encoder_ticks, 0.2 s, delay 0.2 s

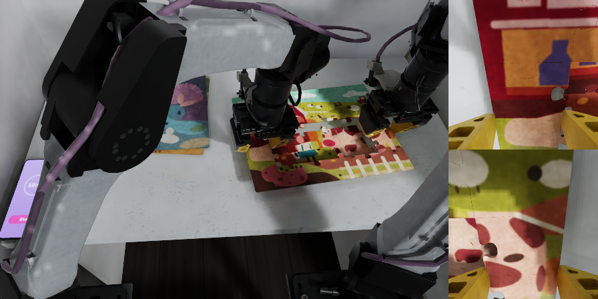R joints -24 105 70 -56 -1 -30, 295 -359 43, 0 1 -100, 11 -99 -1, 50. L joints -51 128 105 -68 -1 -58, 268 -102 47, 0 2 -100, 12 -99 -2, 50. Camera -74 1 539, 56 -6 -83, -7 -100 3
1773,3241,2848,1414,2039,1703,50,1463,3500,3239,1276,2038,1384,50

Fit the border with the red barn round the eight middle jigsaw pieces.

1772,3250,2849,1438,2033,1690,39,1456,3502,3241,1288,2025,1363,39
